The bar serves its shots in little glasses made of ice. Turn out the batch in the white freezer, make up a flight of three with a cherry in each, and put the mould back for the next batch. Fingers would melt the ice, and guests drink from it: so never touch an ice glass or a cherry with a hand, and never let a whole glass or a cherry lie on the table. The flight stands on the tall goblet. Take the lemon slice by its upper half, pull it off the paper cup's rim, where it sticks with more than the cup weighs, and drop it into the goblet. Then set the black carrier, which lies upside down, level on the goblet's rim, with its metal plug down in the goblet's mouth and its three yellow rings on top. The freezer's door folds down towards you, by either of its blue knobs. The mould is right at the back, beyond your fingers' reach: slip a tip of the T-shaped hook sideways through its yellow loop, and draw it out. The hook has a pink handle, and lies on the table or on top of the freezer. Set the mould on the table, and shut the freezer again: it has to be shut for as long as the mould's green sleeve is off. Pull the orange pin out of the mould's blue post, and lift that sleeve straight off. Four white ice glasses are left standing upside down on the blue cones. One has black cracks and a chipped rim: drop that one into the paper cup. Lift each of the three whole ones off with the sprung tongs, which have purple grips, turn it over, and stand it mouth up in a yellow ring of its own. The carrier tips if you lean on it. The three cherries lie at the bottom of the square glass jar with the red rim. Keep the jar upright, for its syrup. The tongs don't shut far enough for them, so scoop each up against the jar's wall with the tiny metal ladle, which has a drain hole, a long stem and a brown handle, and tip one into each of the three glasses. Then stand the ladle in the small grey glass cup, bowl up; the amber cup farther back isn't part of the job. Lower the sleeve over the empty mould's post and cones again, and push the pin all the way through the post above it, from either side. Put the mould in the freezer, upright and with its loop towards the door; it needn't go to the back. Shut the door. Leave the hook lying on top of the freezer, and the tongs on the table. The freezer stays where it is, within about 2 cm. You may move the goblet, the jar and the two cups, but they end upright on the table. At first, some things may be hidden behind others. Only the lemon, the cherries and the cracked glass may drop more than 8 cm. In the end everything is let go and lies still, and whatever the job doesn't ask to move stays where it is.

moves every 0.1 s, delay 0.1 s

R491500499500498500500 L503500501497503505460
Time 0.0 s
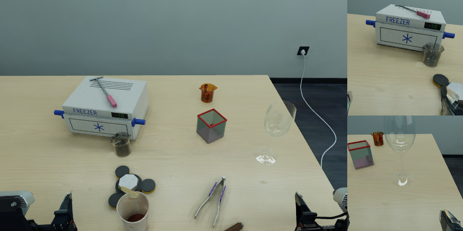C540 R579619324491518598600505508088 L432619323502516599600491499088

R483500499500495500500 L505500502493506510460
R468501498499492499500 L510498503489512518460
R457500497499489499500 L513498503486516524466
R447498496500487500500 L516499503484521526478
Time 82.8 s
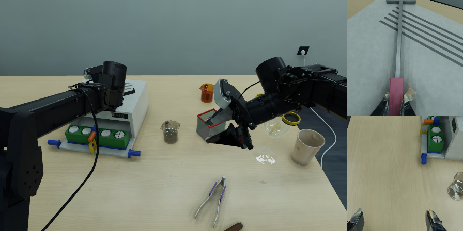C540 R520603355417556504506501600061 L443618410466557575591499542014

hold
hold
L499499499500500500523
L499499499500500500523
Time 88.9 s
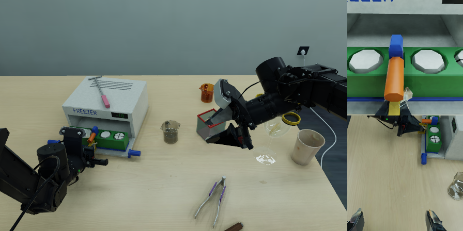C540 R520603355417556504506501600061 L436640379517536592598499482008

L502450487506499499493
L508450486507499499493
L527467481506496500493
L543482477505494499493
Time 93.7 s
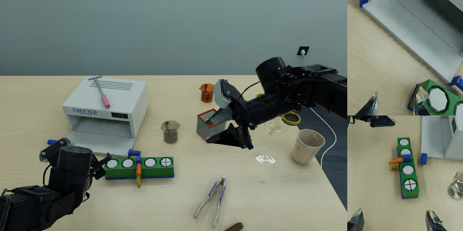C540 R520603355417556504506501600061 L435631354482563575578463551035

L451509532481484475500
L452509535481483474500
L456511537481483474500
L460513538481483473500
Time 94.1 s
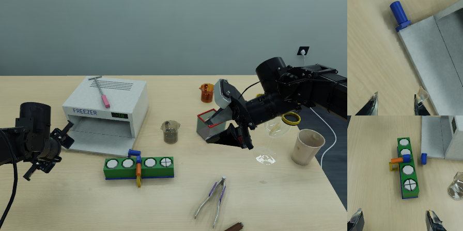C540 R520603355417556504506501600061 L413633370488582556548456576035

L468515534482484475500
L475514530483485477500
L485512520487489482500
L493509512490493486500
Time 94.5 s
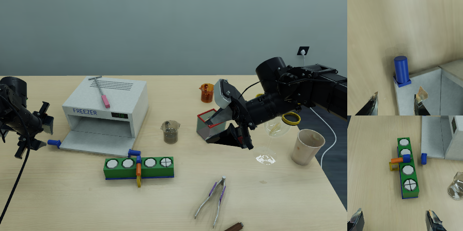C540 R520603355417556504506501600061 L400637384503592539520461590035

L498505504494497493500
L499502500498499499500
hold
hold
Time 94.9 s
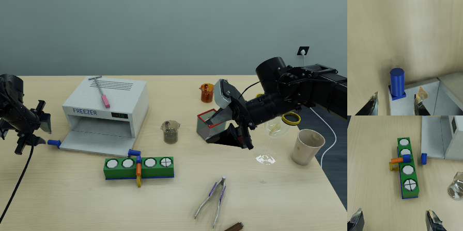C540 R520602355417556504506501600061 L399638385506593535515464592035

hold
hold
L502506502
L503512505
L503518507
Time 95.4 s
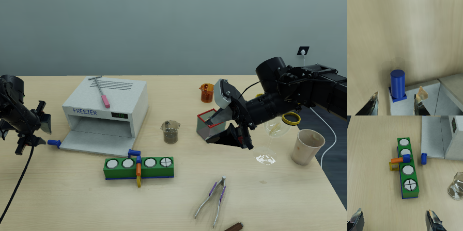C540 R520602355417556504506501600061 L399639386505593536515464592035

L503523507499501499500
L502521506
L502517506
L502509505
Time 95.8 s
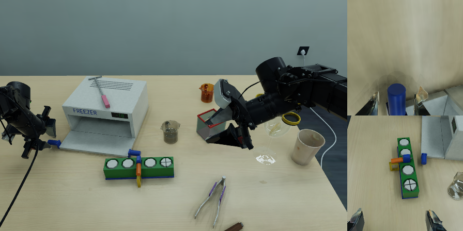C540 R520602355417556504506501600061 L400647388506594535516465592035

L501505503
L501502501
hold
hold
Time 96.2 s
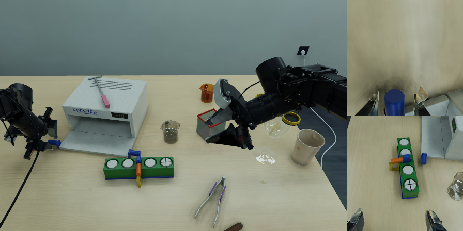C540 R520603355417556504506501600061 L400647388506593535516464592035

L501502501
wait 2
L501501500500500499476
L501501500500500499476
L501501500500500499486
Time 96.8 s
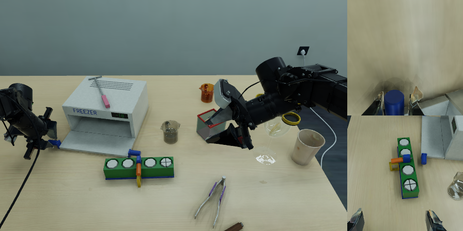C540 R520603355417556504506501600061 L400648388506594535516465592017

L500501501500500500495
L500501501500500500495
L500500501500500500495
L501500501500500499505
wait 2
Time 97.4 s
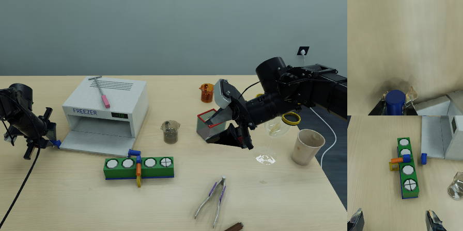C540 R520602355417556504506501600061 L400648388506594534515465592017

hold
L500492502504500499500
L501483503508500498500
L502472508513500497500
L503463512515500497500
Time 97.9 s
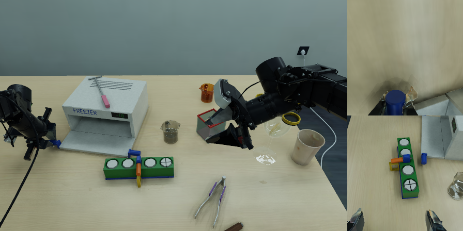C540 R520602355417556504506501600061 L400646388507592539515460590017

L505460520517500496500
L506463525517500496500
L506469531517500496500
L507471537519500496500
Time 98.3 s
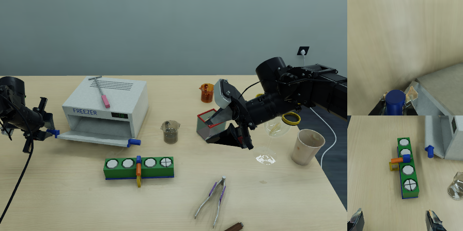C540 R520602355417556504506501600061 L401637393509585551514448584017

L508476540520500497500
L507485537517500498500
L505494527512500498500
L503498519508500499500
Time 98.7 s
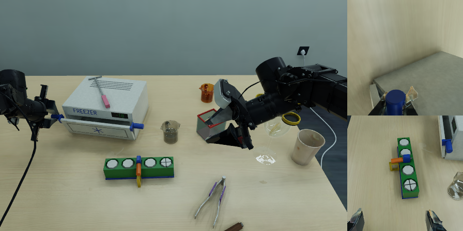C540 R520602355417556504506501600061 L403632405512573567512432572017

L502499514506500499500
L502500511505500500500
L501501507503500500500
L501500505
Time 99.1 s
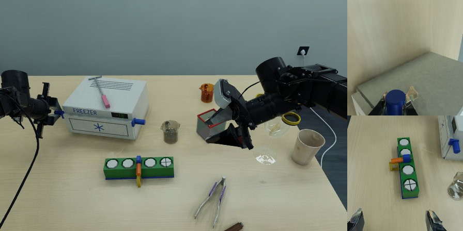C540 R520602355417556504506501600061 L403632408512570570511429569017

L501500505
L501500505
L501500505
L500500505
L500500505
L501500505
R494505503500499500505 L501500505502500500524
R488511505500499500505 L501500505503500500524
R479526510500498499500 L501500503502500500515
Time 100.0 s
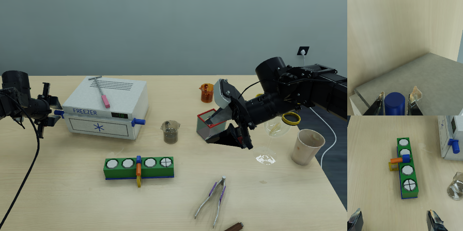C540 R519604356417556504505501600065 L403632409512569571510428569037

R472539513500497499500 L500498502
R470554516500497498500 L499492494
R471559517501497498500 L497485487
R476556515502498498500 L496474477501502503500
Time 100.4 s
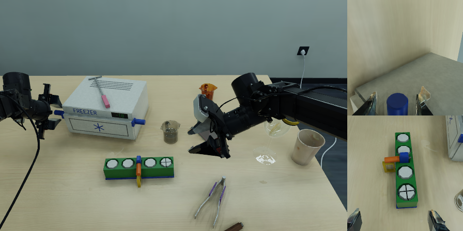C540 R508622360418557499500501600065 L404632407513570570510428569039

R479551513503498499500 L495465471502504506500
R485537511503499499500 L505465459503510515500
R490526509503499499500 L517467450504515521500
R497513503500500499500 L533476448505517525500
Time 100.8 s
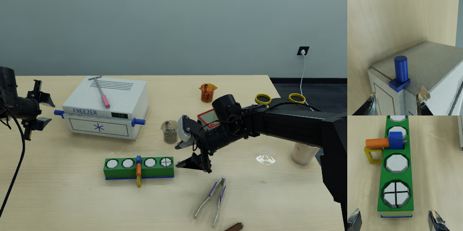C540 R501637363418558498497500600065 L405619392510570571526429566039

R501506499498500500500 L543484451506518527500
R501502498 L550494455507518527500
R500502498 L550499458507517527500
R500502498 L551504462507516527500
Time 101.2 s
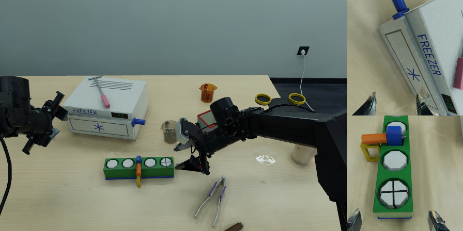C540 R501638363418558498497500600065 L426616373507568573561439551039

R500502498 L552507464507516527500
R500502498 L552511467507516527500
R500502498 L552514468507515527500
R500502498 L552516471508514527500
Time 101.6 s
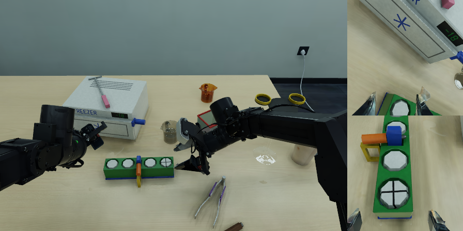C540 R501638363418558498497500600065 L449622359503565576587461530039

R500502498 L552518474509514526500
R500501498 L547518479509512524500
L543518482508511523500
L529512488507507517500
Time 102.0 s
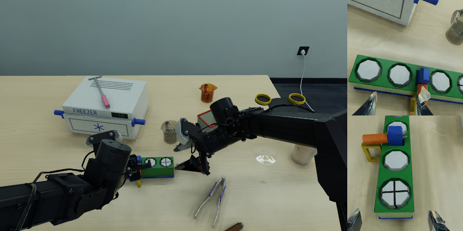C540 R501638363418558497497501600065 L468629351500560580598485511039

L518507493506504512500
L507504497503501507500
L502504497499501504500
L498502499
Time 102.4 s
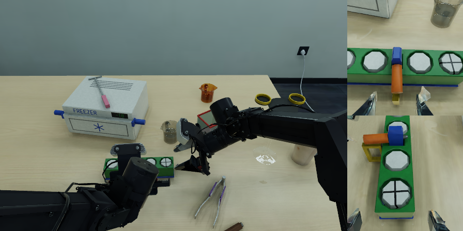C540 R501638363418558497497501600065 L476633348498557582600498504039

L498501500
hold
hold
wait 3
R494504500 L498506508
